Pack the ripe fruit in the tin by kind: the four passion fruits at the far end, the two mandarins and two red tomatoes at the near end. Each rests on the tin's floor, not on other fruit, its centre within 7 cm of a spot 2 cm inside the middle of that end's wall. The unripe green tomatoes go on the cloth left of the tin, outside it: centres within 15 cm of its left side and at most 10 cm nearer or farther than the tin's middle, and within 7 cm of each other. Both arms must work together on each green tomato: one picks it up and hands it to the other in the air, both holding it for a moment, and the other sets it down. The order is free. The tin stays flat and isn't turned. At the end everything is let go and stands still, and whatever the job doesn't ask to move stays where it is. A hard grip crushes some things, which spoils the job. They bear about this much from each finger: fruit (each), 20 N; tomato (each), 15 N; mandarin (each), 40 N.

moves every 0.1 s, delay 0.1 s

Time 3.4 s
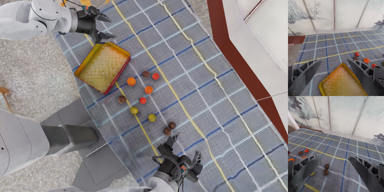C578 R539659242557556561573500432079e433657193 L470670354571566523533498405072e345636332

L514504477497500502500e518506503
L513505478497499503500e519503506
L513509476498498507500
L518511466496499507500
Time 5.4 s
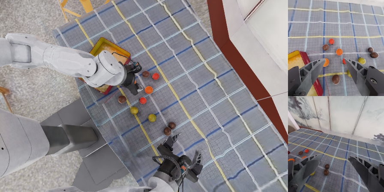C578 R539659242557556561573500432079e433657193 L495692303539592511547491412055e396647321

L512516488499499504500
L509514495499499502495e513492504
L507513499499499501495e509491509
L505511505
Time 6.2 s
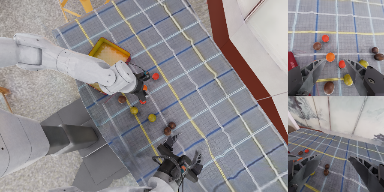C578 R539659242557556561573500432079e433657193 L500702300534593510548491413051e403644320

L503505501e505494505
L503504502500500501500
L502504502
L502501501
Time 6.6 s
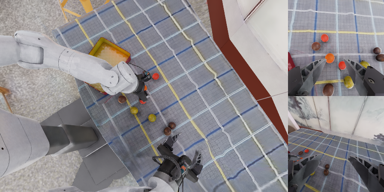C578 R539659242557556561573500432079e433657193 L501704301534594509549491413051e405643320

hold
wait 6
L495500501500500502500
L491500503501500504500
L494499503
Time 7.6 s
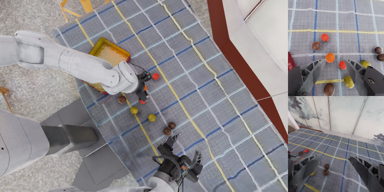C578 R539659242557556561573500432079e433657193 L500704301532594510549493413051e405643321

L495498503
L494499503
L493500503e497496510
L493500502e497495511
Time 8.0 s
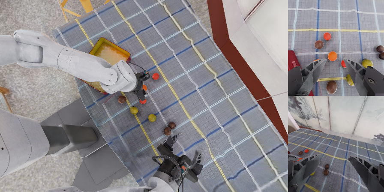C578 R539659242557556561573500432079e433657193 L497704302530595510549493413051e404643322

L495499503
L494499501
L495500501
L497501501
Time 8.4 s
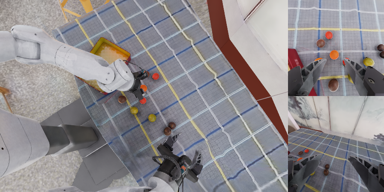C578 R539659242557556561573500432079e433657193 L496703303531595510549494413051e403642325

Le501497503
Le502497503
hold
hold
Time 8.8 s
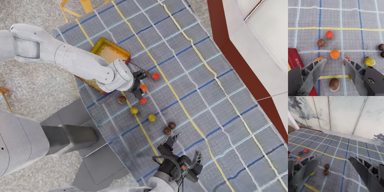C578 R539659242557556561573500432079e433657193 L495704303530595510549494413051e402641325

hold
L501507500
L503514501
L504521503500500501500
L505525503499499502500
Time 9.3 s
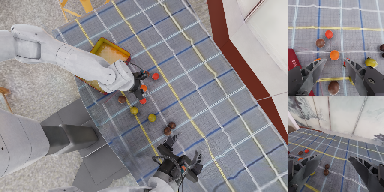C578 R539659242557556561573500432079e433657193 L497708303531595510549493413051e403641324

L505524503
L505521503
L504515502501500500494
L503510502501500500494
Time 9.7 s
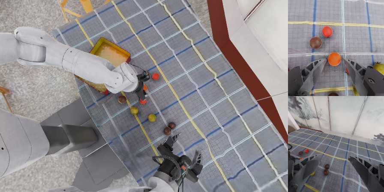C578 R539659242557556561573500432079e433657193 L499717304530595510550493413048e405642322

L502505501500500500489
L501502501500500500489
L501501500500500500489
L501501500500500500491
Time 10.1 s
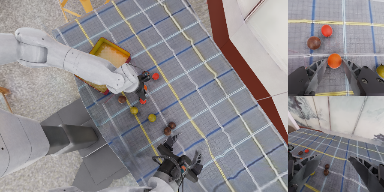C578 R539659242557556561573500432079e433657193 L499718304530595509550493413035e406642322

L500496500500500500494
L500492500
L501482501500500500494
L501474502500500500494
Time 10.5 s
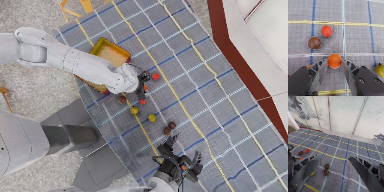C578 R539659242557556561573500432079e433657193 L498715304529595509550494413032e406641322

L503465501500500499504
L503461500
L504474500
L503491501
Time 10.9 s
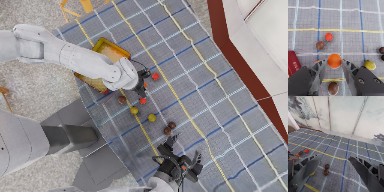C578 R539659242557556561573500432079e433657193 L499702304530595509550493413031e406640324

hold
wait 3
L489494502500499501500
L479487504499497502500
L472488505499495502500
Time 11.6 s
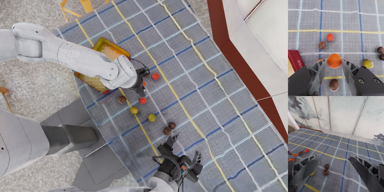C578 R539659242557556561573500432079e433657193 L496701305528596510551494414031e404640326

L468492506499494502500
L470496504498495502500e481492521
L470497505498494502500e483488524
L468497508500493502500
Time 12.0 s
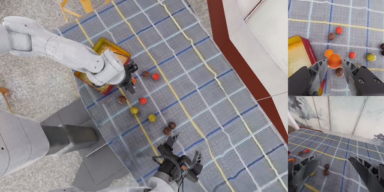C578 R539659242557556561573500432079e433657193 L482698308523597510559494420031e395639333

L467499506499493503500
L465501504498493503500e480489517
L465500506498492503500e480485521
L466499507499493503500
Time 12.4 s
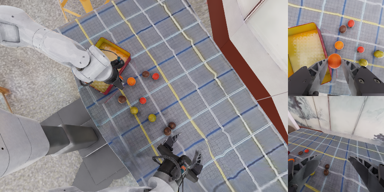C578 R539659242557556561573500432079e433657193 L467698311518598510569495427031e386635339

L466499506499493503500
L464501505498492504500
L466501505498492504500e481481517
L466501506498493503500e481476519
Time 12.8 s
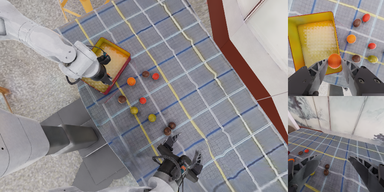C578 R539659242557556561573500432079e433657193 L453698312511599508577497436031e377631345

L466502509500494503500
L466503506499494503500
L467511503498494503500
L469518505499494503500e481485507
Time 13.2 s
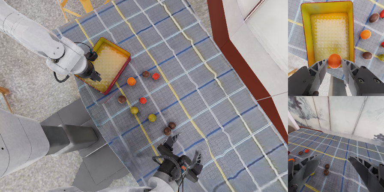C578 R539659242557556561573500432079e433657193 L440699316507599508582499443031e368624349

L471520505499495503500e485486506
L482521503
L492521500
L495520499
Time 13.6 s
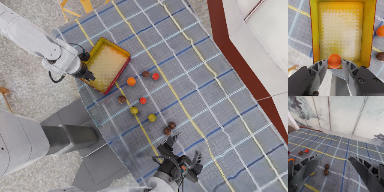C578 R539659242557556561573500432079e433657193 L433708317505600507585500447031e364621350

L496516500
L497512500
L498511500
L499509499e504498502
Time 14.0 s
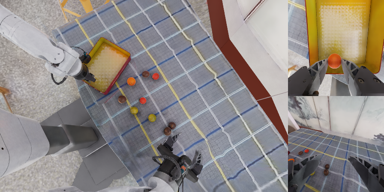C578 R539659242557556561573500432079e433657193 L432712317504600507585500447031e364623350

L498508499e504497502
L500507501
L500507501
L500507500
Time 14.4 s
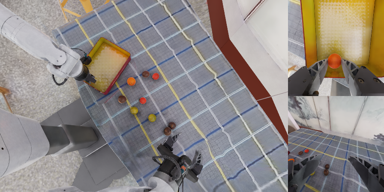C578 R539659242557556561573500432079e433657193 L431715317504600507585500447031e365623350

L499505500
L499503499500500500514
L500502499500500500512
L499502499500500500507
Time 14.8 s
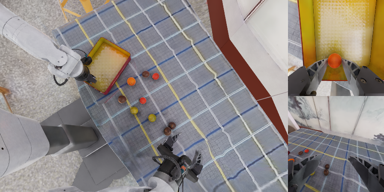C578 R539659242557556561573500432079e433657193 L432717317504600507585500447039e365623349

hold
hold
hold
hold
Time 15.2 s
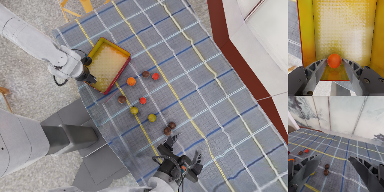C578 R539659242557556561573500432079e433657193 L431717317504600507585500447042e365622350

L500489500
L500477500
L510462501500504498500
L517454500501508497500
L528464499502512496500
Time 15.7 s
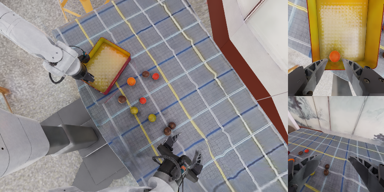C578 R539659242557556561573500432079e433657193 L433704317505600507582500443042e366620351

L534477498502516496500
L527487498501512498500
L528492499502512497500e523496503
L534495499502516497500e527495502
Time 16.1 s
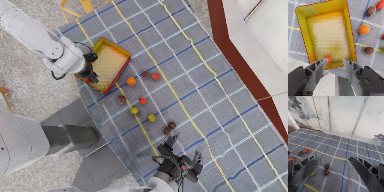C578 R539659242557556561573500432079e433657193 L444698315510599508569498427042e372619352

L523497500502511498500
L523498500502510498506
L530500498502516497506
L538499497502518496506
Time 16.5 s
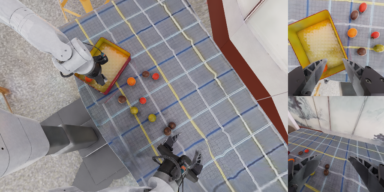C578 R539659242557556561573500432079e433657193 L454698315515599508555498416046e380619352

L536499498502518497500e527495498
L523499499502511498500e518493500
L522500502502509498500
L525503498502511498500
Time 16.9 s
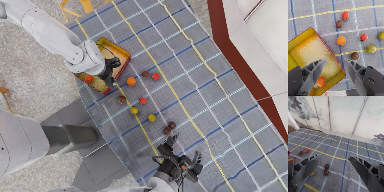C578 R539659242557556561573500432079e433657193 L466698313520598506536499407050e388618351

L526502499502510498500
L517501499501506499500
L513503502501503500500
L511506500500503500500
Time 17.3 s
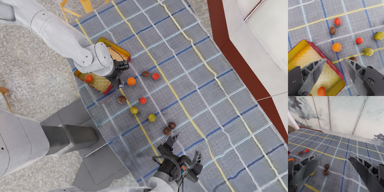C578 R539659242557556561573500432079e433657193 L474699313523597505525500403050e394619349

L510507500500503499500
L508506501
L506505500
L505504499501502500500
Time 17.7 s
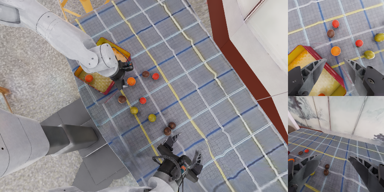C578 R539659242557556561573500432079e433657193 L478702313524597505522499402050e396619348

L504504499
L504504499
L505504500500501500500
L503503500
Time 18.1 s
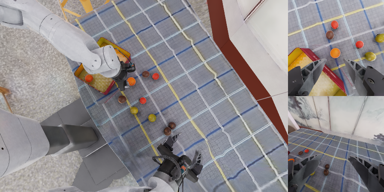C578 R539659242557556561573500432079e433657193 L480703313524597505520500402050e398620347

L501501500
hold
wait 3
L502506500
L503513501
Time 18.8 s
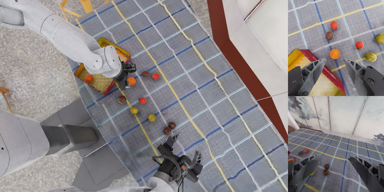C578 R539659242557556561573500432079e433657193 L481704313524597505519500402050e399621346

L503521501
L504525501500501501500
L504524501
L503521502
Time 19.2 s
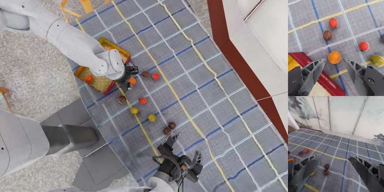C578 R539659242557556561573500432079e433657193 L483712313524597505518500402050e401623344

L502516502500499501494
L501511501500499500494
L501505500500500500489
L500503500500500500489
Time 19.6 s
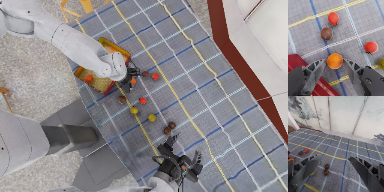C578 R539659242557556561573500432079e433657193 L484717313524597505519500402044e402625342

L501497500500500500491
L500492500500500500495
L501481500500500500489
L502473501500500499494
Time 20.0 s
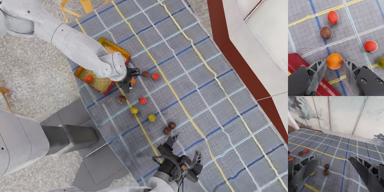C578 R539659242557556561573500432079e433657193 L483715313522597505519501402035e402624343

L504464501500500499489
L503460500500500499494
L506473500500500498494
L504490501500500499494
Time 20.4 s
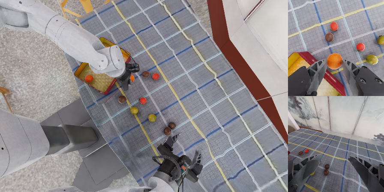C578 R539659242557556561573500432079e433657193 L484702313523597505519500402034e401620345

L500499501500500500504
L501499501
L501498501
L501498501
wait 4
L488493499499494501500
L477487497499488502500
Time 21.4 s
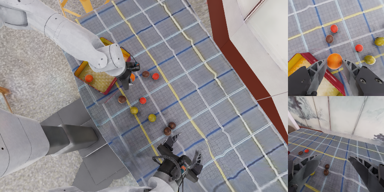C578 R539659242557556561573500432079e433657193 L482701314522597505522500403034e400619346

L471489496498485502500
L469493494497483502500
L469497495498482503500
L470499494498482503500
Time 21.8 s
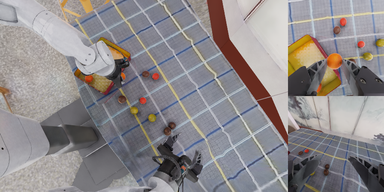C578 R539659242557556561573500432079e433657193 L472697313518598508543499410034e394619349

L470502494497482503500
L470503495497482503500e489495506
L470504495498482503500e490493506
L470505497499483503500
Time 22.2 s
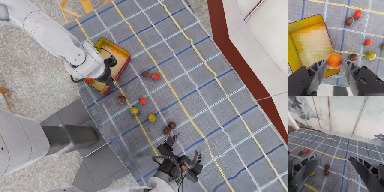C578 R539659242557556561573500432079e433657193 L460698311512599508567498426034e389619350

L468513496498483504500
L467519495497483504500
L478514496498489503500e493497503
L488517497499496502500e501497502
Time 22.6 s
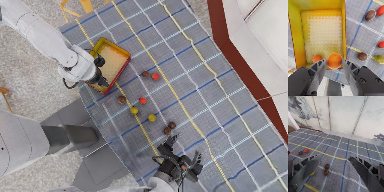C578 R539659242557556561573500432079e433657193 L447703309505600507584499445034e383620351

L495521500
L493522500500498501500
L493519499
L494514499
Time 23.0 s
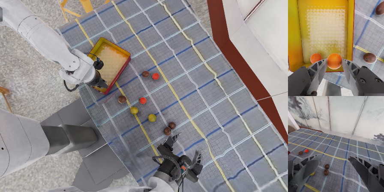C578 R539659242557556561573500432079e433657193 L446709310505600507584499446034e384620351

L496512499
L498511499e506498500
L498510499e506497501
L499507501
